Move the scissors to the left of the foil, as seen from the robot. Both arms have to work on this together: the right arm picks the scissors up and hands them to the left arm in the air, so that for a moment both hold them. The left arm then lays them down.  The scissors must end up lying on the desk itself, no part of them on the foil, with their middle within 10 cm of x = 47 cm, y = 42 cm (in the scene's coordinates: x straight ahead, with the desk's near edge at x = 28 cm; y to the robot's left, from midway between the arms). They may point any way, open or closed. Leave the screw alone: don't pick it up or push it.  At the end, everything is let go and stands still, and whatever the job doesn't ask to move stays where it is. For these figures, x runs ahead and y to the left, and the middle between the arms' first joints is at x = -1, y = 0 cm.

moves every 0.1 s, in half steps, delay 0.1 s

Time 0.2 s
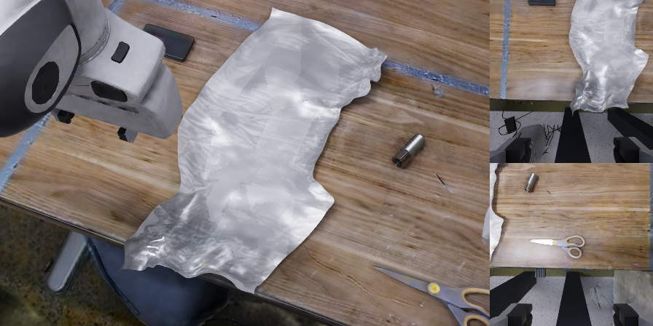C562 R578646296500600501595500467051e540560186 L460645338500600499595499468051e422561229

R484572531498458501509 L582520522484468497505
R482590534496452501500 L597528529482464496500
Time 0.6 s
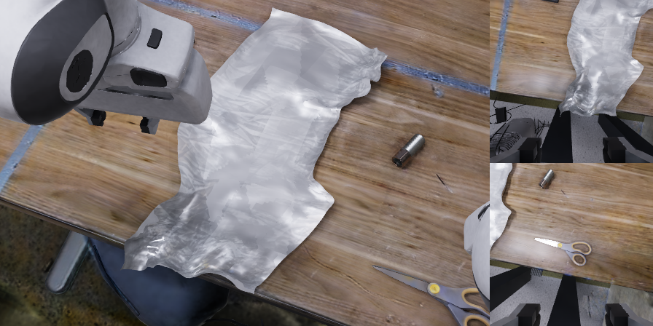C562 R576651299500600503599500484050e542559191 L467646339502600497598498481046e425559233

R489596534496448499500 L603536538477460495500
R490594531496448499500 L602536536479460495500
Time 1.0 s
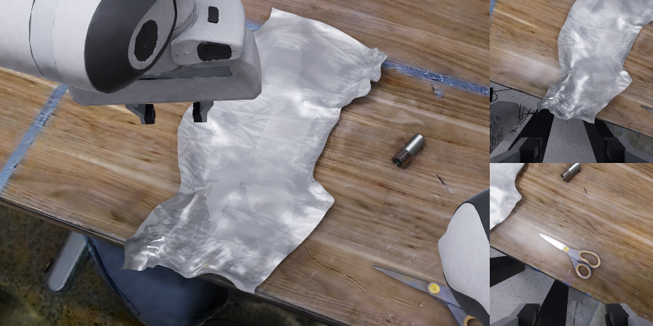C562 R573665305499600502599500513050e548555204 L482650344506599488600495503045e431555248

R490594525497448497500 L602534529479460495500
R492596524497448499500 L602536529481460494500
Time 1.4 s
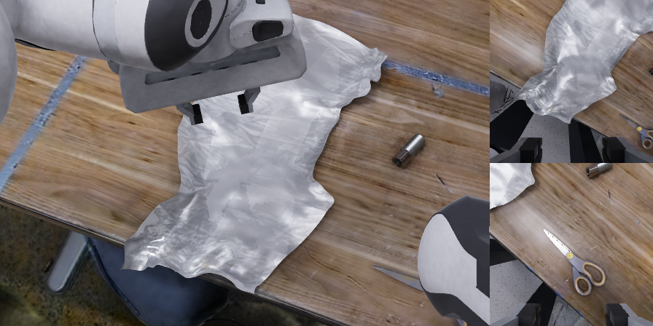C562 R572675309500600502594500535050e551554216 L493653347510598482598494521045e436554259

R493596522496448499500 L600540526479460495500
R495596521496448499500 L600542526479460495500
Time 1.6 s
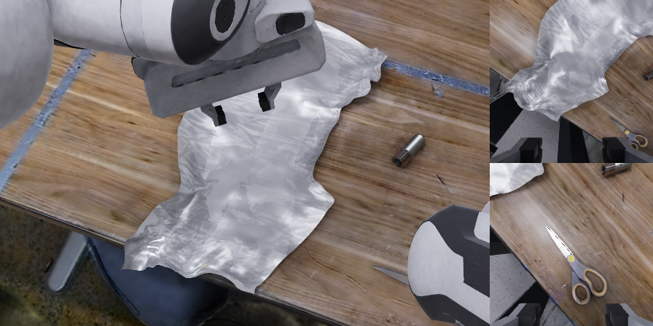C562 R571683310500600502586499550050e553555225 L501656348513597479594494533045e440554265

R495596523497448499500 L600544526481460494500
R495596523497450499500 L599546522481462494500
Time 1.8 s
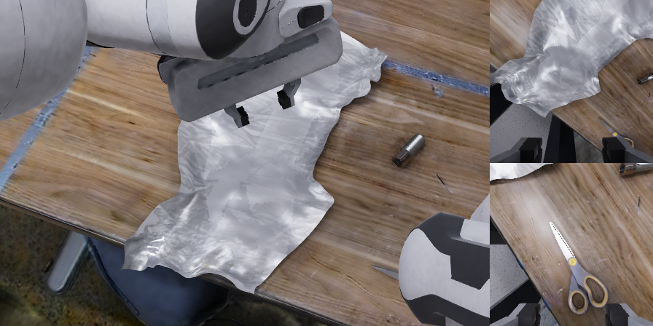C562 R570689311500600502579499562050e554556232 L507658350517596476590495542045e442555271

R497592520496454501500 L592546520481464494500
R495574517496466501500 L574538516485472495500
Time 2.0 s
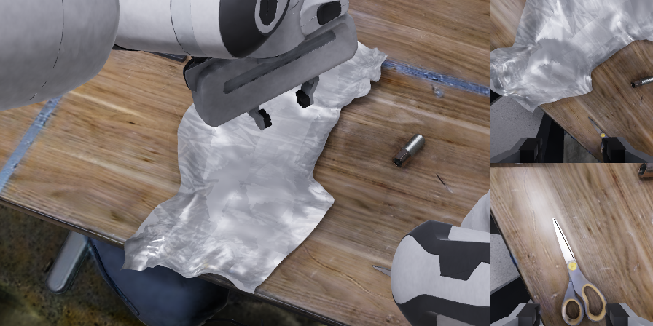C562 R570695312500600502570499572050e555557239 L514661351520595474586496551045e445556276

R495564515496470501500 L562536512486474497500
R494556513498474501500 L553532506488476496500
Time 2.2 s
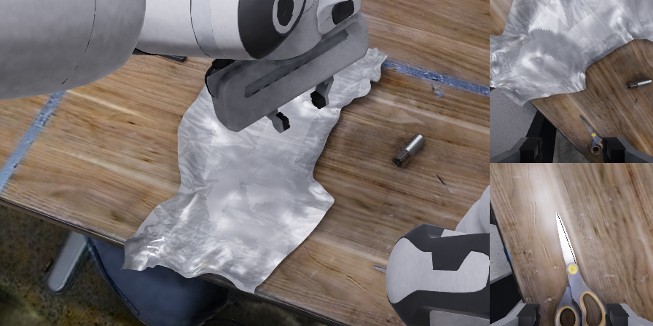C562 R570700313500600501563499578050e556559245 L518663352522594473582497557045e447558280

R493550511498478501500 L548530504490478497500
R495544510499482503500 L543528502490482497500
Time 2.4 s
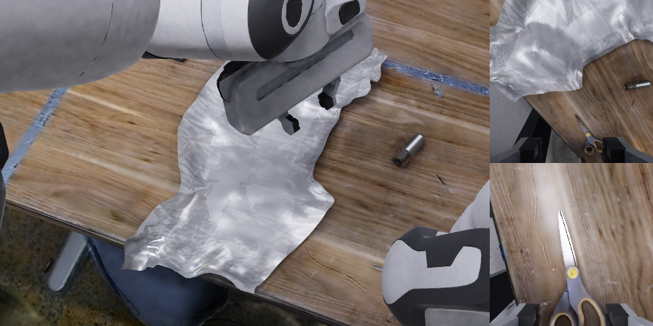C562 R570704313501600500558499582050e556561248 L521665353524593472579498561045e449559282

R496540508499484503500 L539524501492484496500
R498532507499488503500 L535520502492488496500
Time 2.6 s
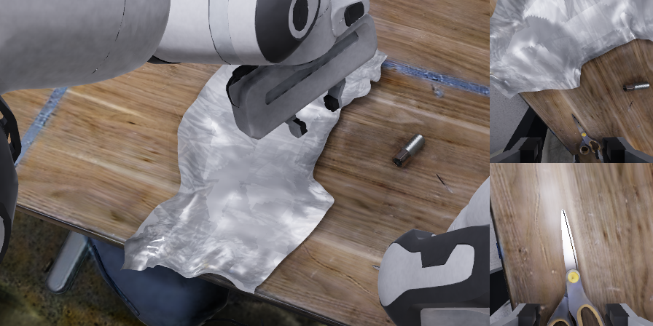C562 R569706314501600500554499584050e556562251 L523667353525592472577499564045e450559283

R502530506499490503500 L530522502492488496500
R502530506501490502500 L527522499492488496500
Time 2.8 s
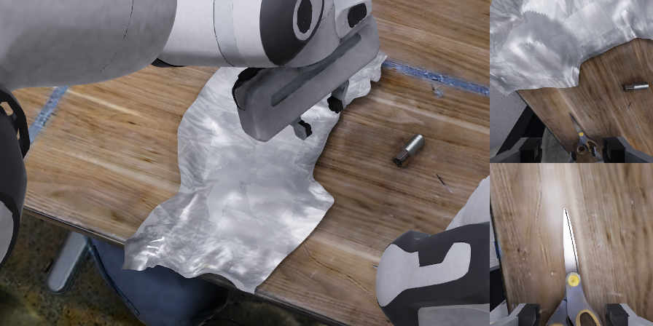C562 R569707314500600500551500586050e557563253 L524668353526592471576499566045e450560284

R502532506500488500500 L527524499494488496500
R501532504500490500500 L527524497494488496500
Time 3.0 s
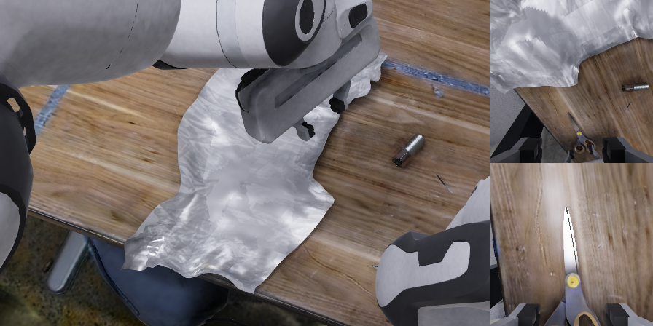C562 R569708314500600500549500587050e557563253 L525668353527592471574500567045e451560285

R501526504498492501500 L524520496495492498500
R499522504 L520516497495494498500
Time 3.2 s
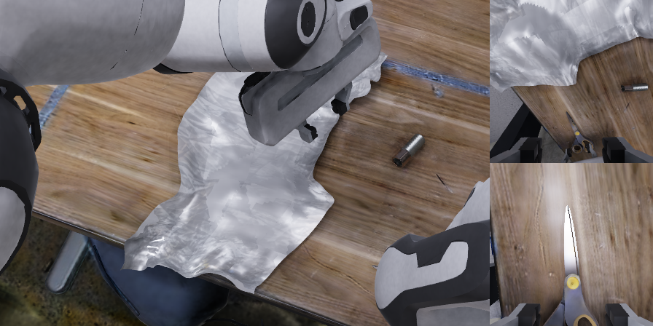C562 R569709314501600501547499588050e557564255 L526669353528591471573500568045e451560286

R499516504 L516512498497494497500
R499514504 L517510500497494497500
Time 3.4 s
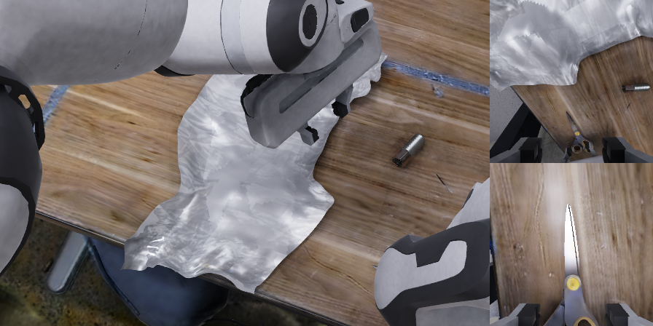C562 R569710314501600500546500589050e557565256 L526670353528591470573500569045e451561286

R499514504 L516510498497496497500
R501514502 L515510499
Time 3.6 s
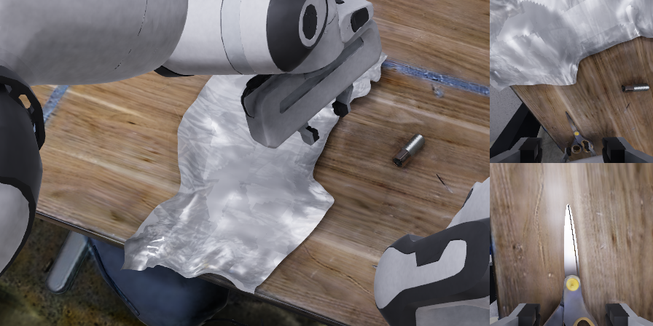C562 R569710314500600500546499589050e557565256 L527670353528591471572500569045e451561286

R501512502 L513510500
R503510501 L511506500
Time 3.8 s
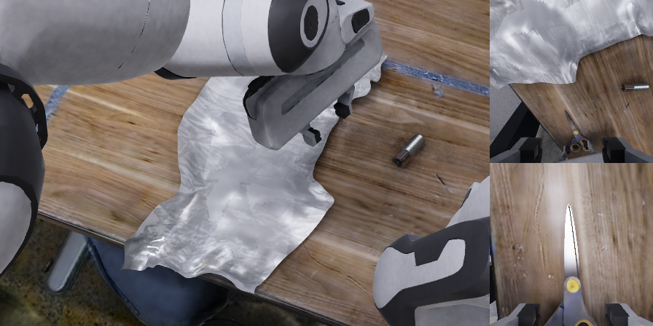C562 R569711314500600500545500589050e558565257 L527671352529591470572500570045e452561287

R503506501 L507504502
hold
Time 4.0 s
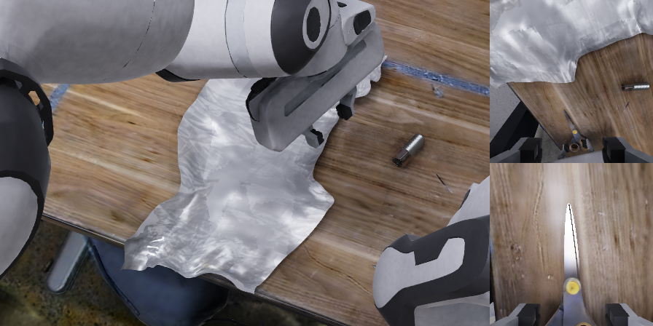C562 R569712314500600500545500589050e558566258 L528671352530591470571500570045e452561287

hold
hold
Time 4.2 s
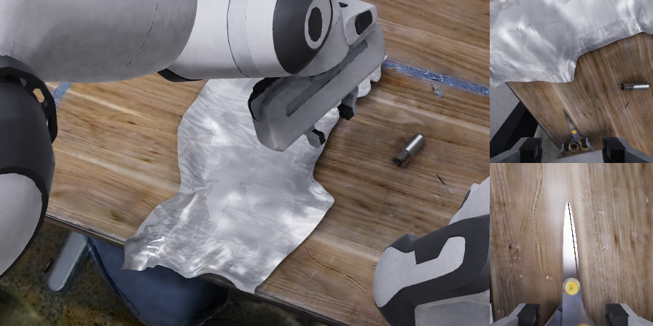C562 R570713314500600500545500589050e558566258 L529672353530590470571500570045e452561288

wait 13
R497512499
R496524499
R494528500
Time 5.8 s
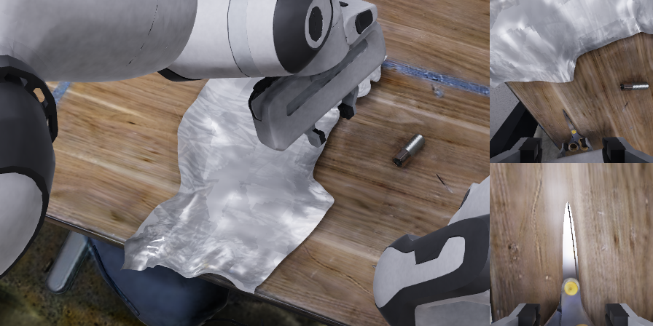C562 R570713315500600500545500590050e558566258 L529672353530590470571500570045e452561288

R493538498
R493542498
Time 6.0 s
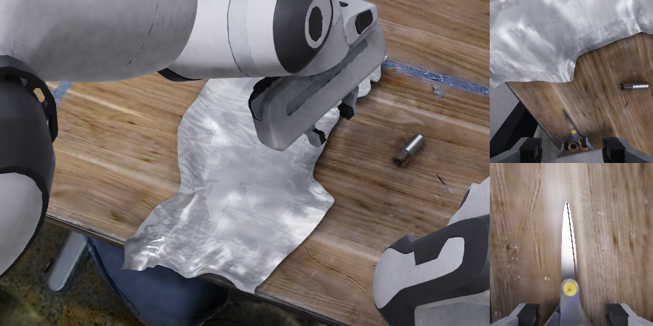C562 R569713315500600500544499590050e558566259 L529672353530590470571500570045e452561288

R493542498
R494540500
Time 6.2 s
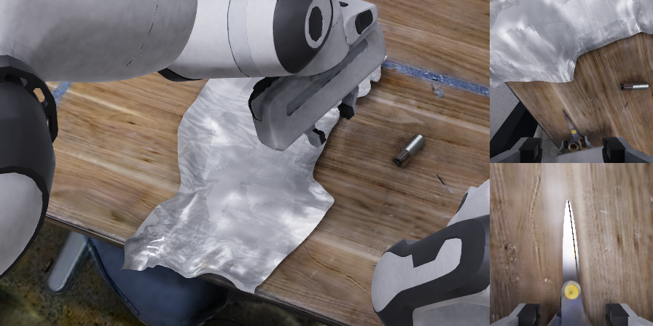C562 R569715314500600501544499590050e558567260 L529672353530590470571500570045e452561288

R495538504
R496536506
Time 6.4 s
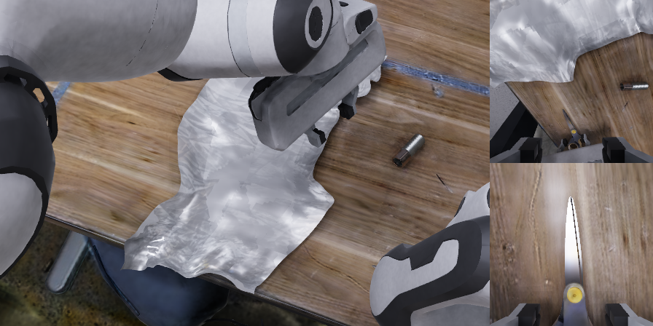C562 R569717314500600500544500590050e559568262 L529671353530591470571500570045e452561288

R496534508
R496530508
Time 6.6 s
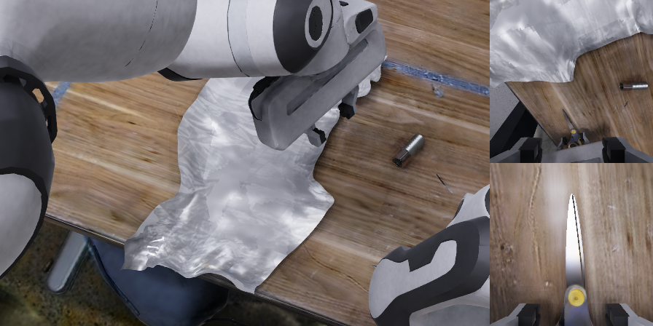C562 R569718313500600500544500590050e559569263 L529671353530591470571500570045e452561288

R496528508
R496524508
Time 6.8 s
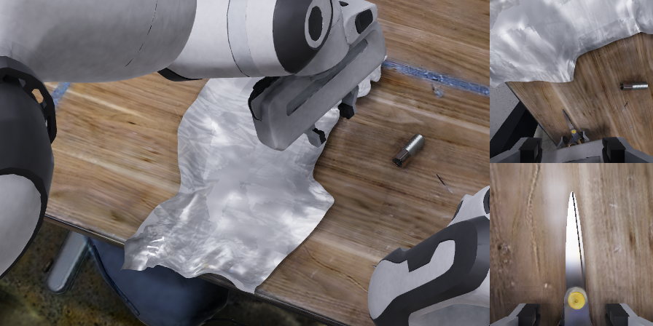C562 R569719313500600500544500590050e559570264 L529671353530591470571500570045e452561288

R496522508
R496520508
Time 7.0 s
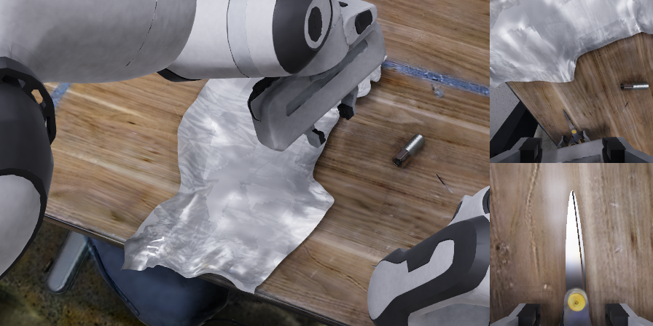C562 R569719314500600500544500590050e559570264 L529671353530591470571500570045e452561288

R496518508
R498516507
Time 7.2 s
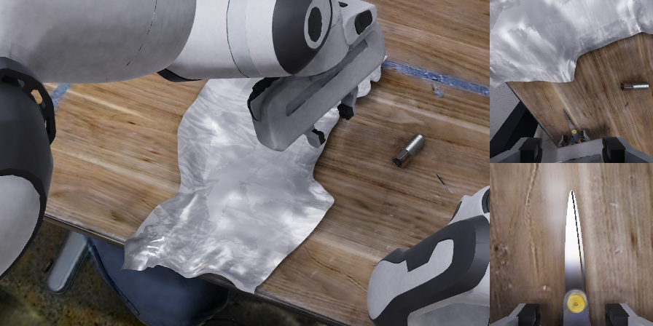C562 R569720314500600500544500590050e559571265 L528671353530591470571500570045e452561288

R498514505
R499508503
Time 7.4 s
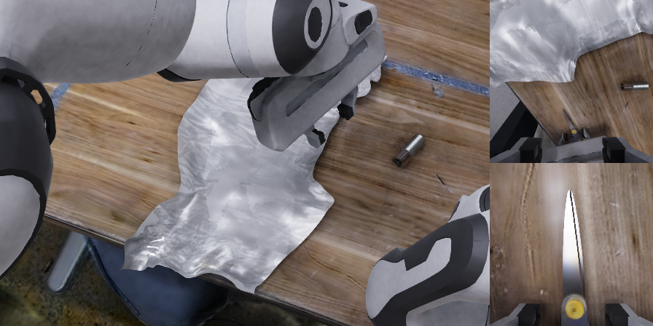C562 R569721314500600500545500589050e559571266 L528671353530591470571500570045e452561288

hold
hold
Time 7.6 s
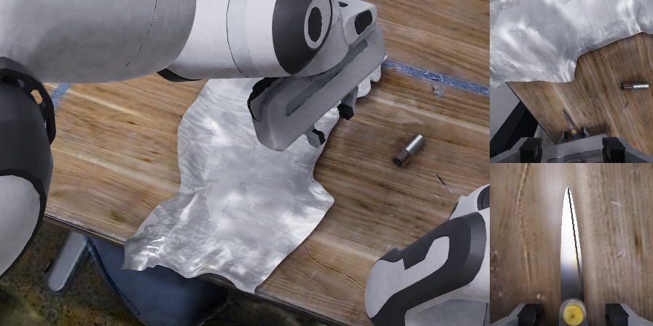C562 R569722315500600500545500589050e560572267 L528671353530591470571500570045e452561288

R500494500
R500494500
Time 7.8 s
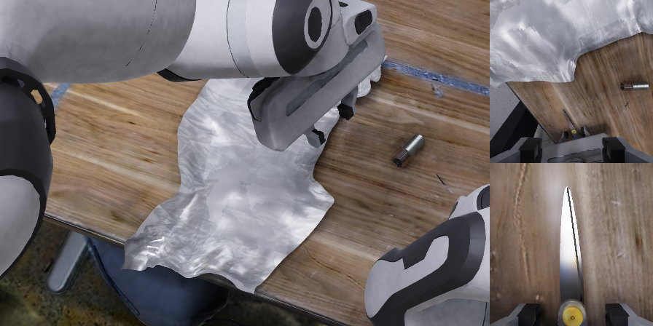C562 R569722315500600500545500589050e560572267 L528671353530591470571500570045e452561288

R499494498
R499494498
R499494498
R499494498
R499494498
R499494498
R499494498
R499494498
R499494498
R499496496
R501498496
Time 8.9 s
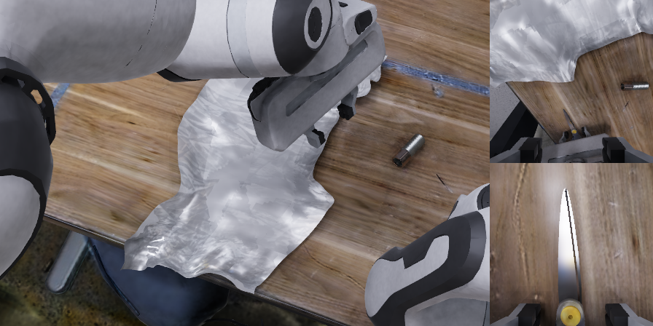C562 R569722315500600500545500589050e560572267 L528671353530591470571500570045e452561288

R500498494
R500500494
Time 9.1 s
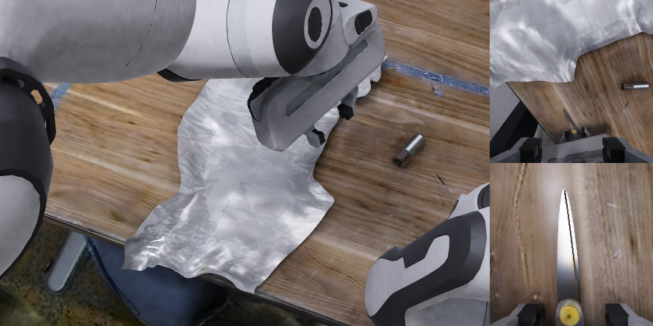C562 R569722315500600500545500589050e559572267 L528671353530591470571500570045e452561288

R500500494
R500500494
R499498496
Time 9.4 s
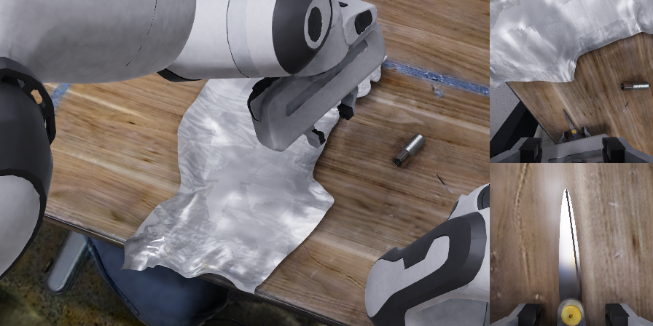C562 R569722315500600500545500589050e559572267 L528671353530591470571500570045e452561288

hold
hold
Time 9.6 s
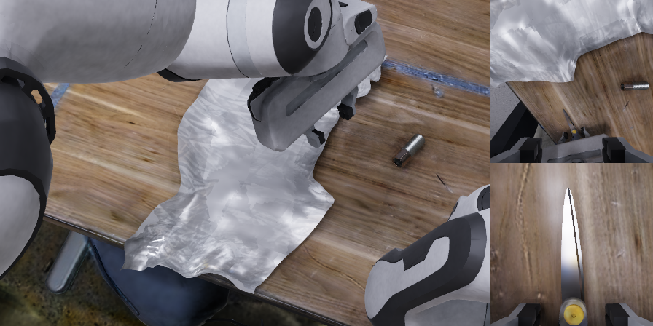C562 R569722314500600500545500589050e559572267 L528671353530591470571500570045e452561288

hold
R500500500500500500460
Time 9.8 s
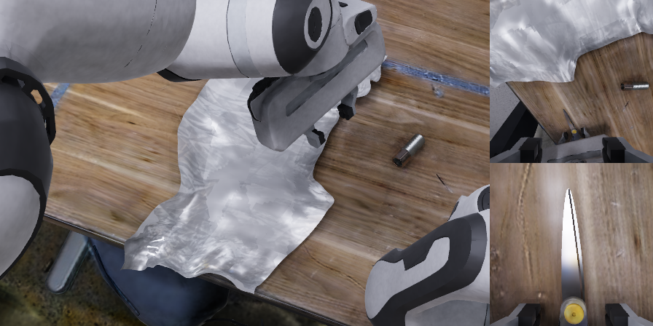C562 R569721314500600500545500589050e559572266 L528671353530591470571500570045e452561288

R500502500500500500460
R500502500500500500466
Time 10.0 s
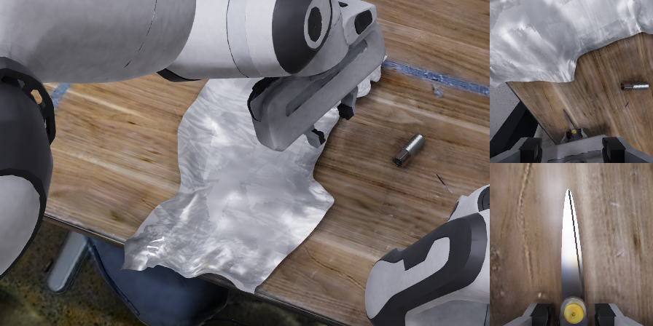C562 R569721314500600500545500589027e559572266 L528671353530591470571500570045e452561288

R500502500500500500479
R500502500500500500479
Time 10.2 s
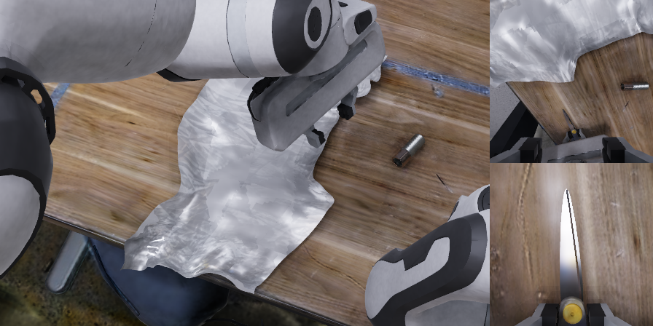C562 R568721314500600500545500589021e559572266 L528671353530591470571500570045e452561288

R500502500500500500479
R499484503
R499466503
R491438510
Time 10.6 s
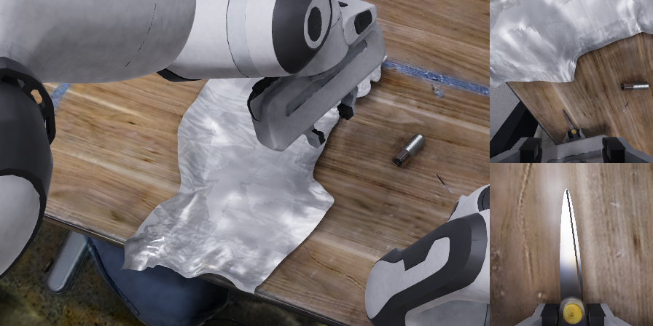C562 R568721314500600500545500589021e559571266 L528671353530591470571500570045e452561288

R485414516501502502490
R473402525503508503490
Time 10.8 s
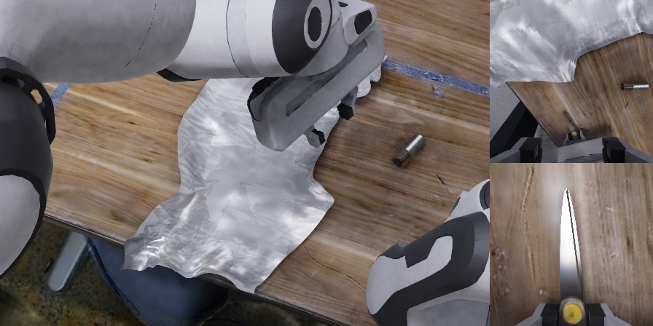C562 R568718315500600499545501589021e559569263 L528671353530591470571500570045e452561288

R463400528506512506490
R455406533507516508490
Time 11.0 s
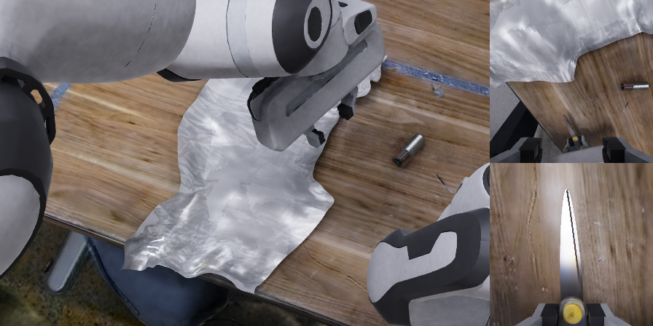C562 R567711318500600500546500589021e557566258 L528671353530591470571500570045e452561288

R449416535508518510490
R447424542506520511490
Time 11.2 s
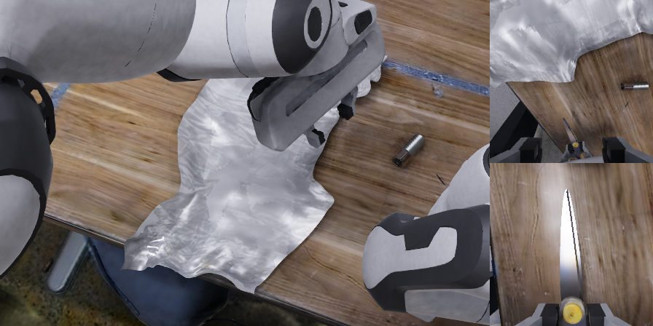C562 R563704320498600502550499587021e556563252 L528671353530591470571500570045e452561288

R447430547506522511490
R444436556506522511490
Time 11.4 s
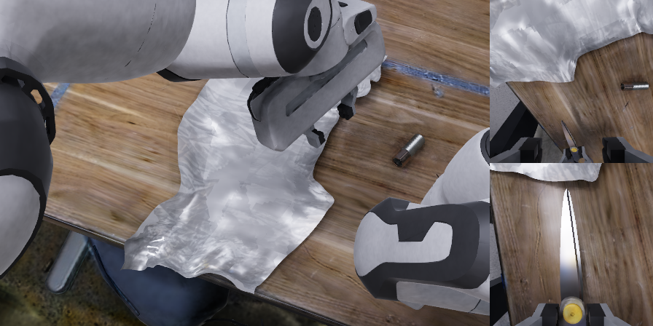C562 R560699322497600504554499584021e554560248 L528671353530591470571500570045e452561288

R440438564507520513490
R436442570507520513490
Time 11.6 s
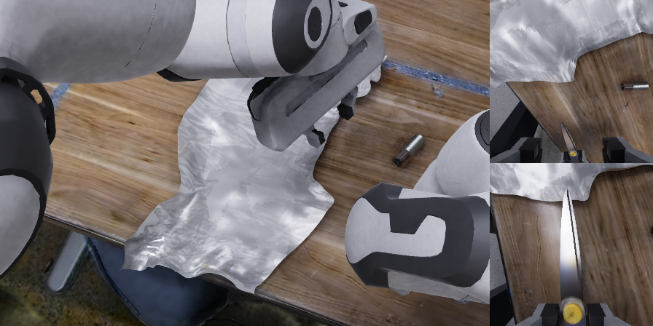C562 R556694325495600505558498581021e553559245 L528671353530591470571500570045e452561288

R434444572507520513490
R441454566506518511490
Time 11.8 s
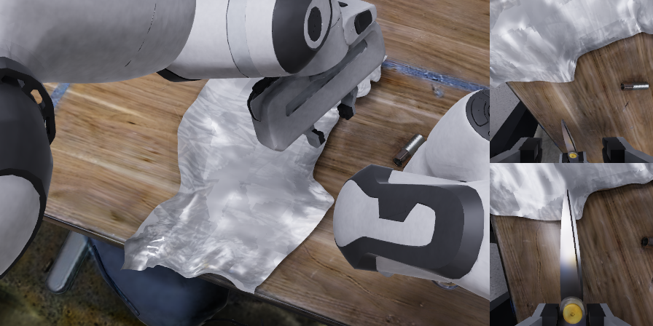C562 R551690330493600507562498579021e552559244 L528671353530591470571500570045e452561288

R450462556504516511490
R461472546503512509490
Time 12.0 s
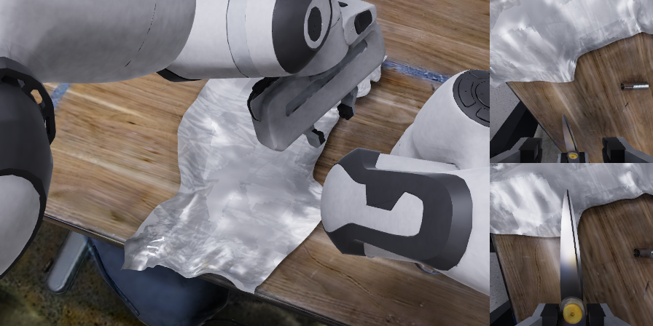C562 R547686334492599509565498576021e551559243 L528671353530591470571500570045e452561288

R471478538503510509490
R475482532503508508490
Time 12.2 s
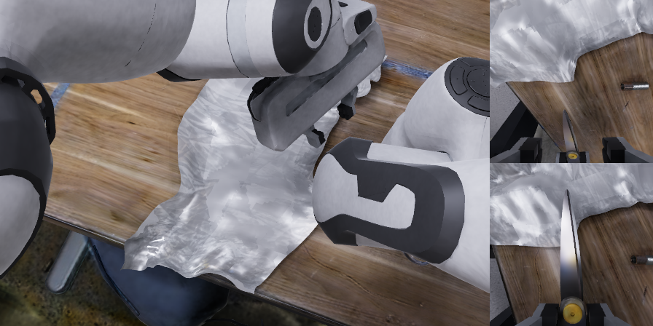C562 R545684336491599510567498574021e550559243 L528671353530591470571500570045e452561288

R478486527501506508490
R478488527501506508490
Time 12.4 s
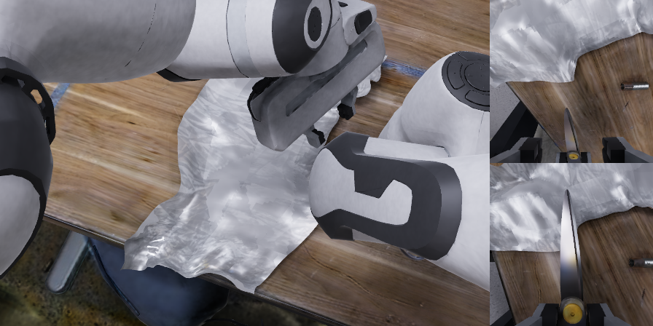C562 R544683337491599511568498573021e550559243 L528671353530591470571500570045e452561288

R478488527501506508490
R478488527501506508490
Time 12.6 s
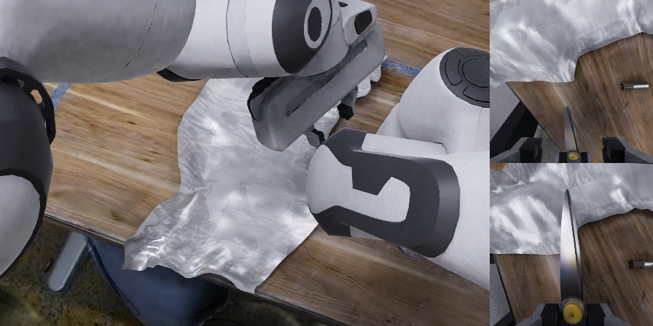C562 R543683338491599512569498572021e550559243 L528671353530591470571500570045e452561288

R476488528501506508490
R479492524500504506490
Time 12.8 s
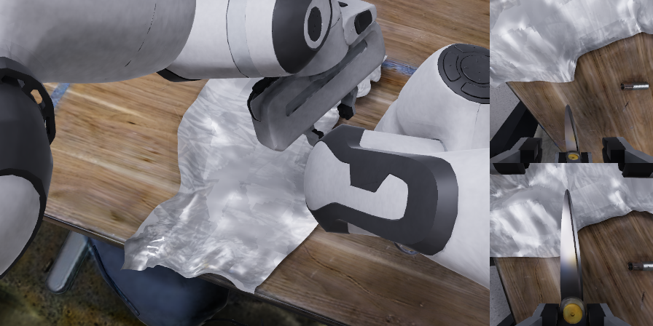C562 R542682339490599512570498572021e550559243 L528671353530591470571500570045e452561288

R485494522500504506490
R488496519500502506490
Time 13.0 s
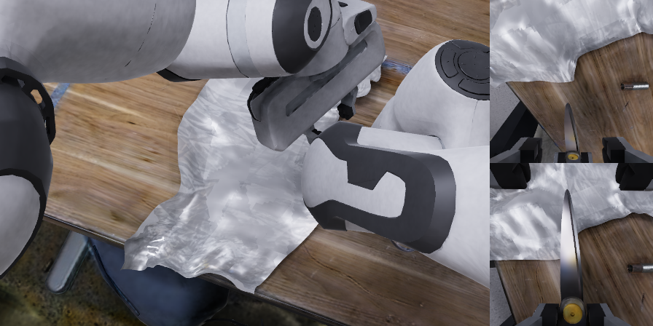C562 R541681340490599512570498571021e550559243 L528671353530591470571500570045e452561288

R490498519
R489498517
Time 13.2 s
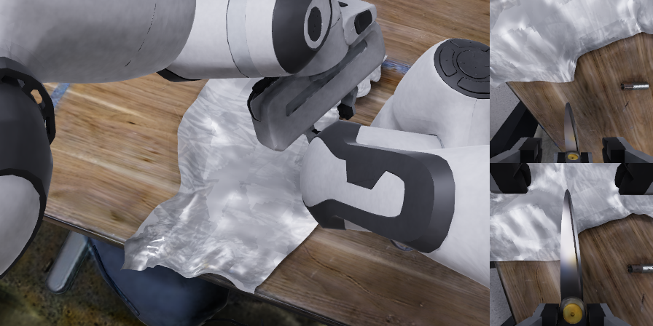C562 R541681340490599512570498571021e550559243 L528671353530591470571500570045e452561288

R489498517
R491500516
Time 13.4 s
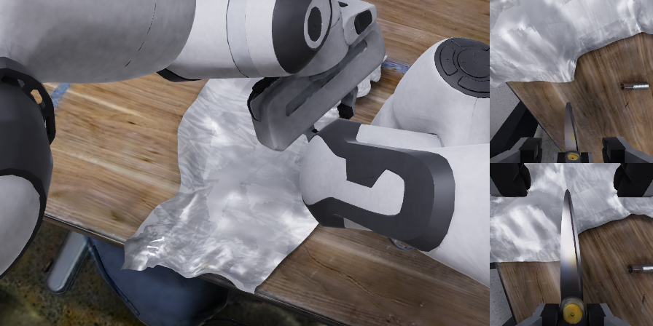C562 R541681340489599512571499570021e550559243 L528671353530591470571500570045e452561288

R496504512
R499508509
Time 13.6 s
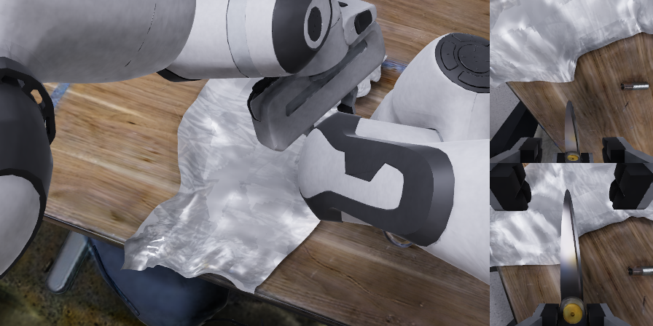C562 R540680341488598513572500570021e550559243 L528671353530591470571500570045e452561288

R502510506
R501510504
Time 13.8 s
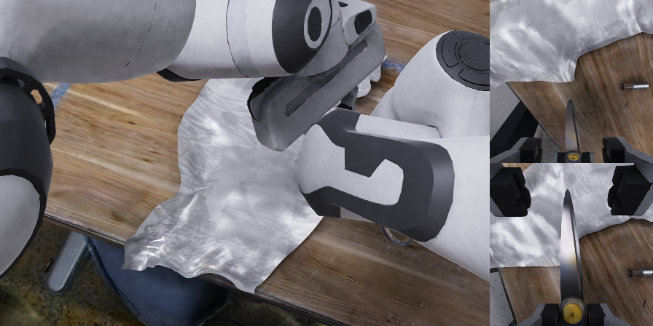C562 R540680341488598513571500570021e550559244 L528671353530591470571500570045e452561288

R501506504
hold
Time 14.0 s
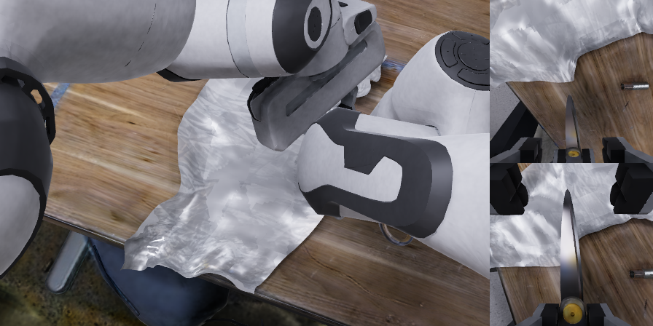C562 R539681342487598512571501570021e550559245 L528671353530591470571500570045e452561288

hold
R502498499
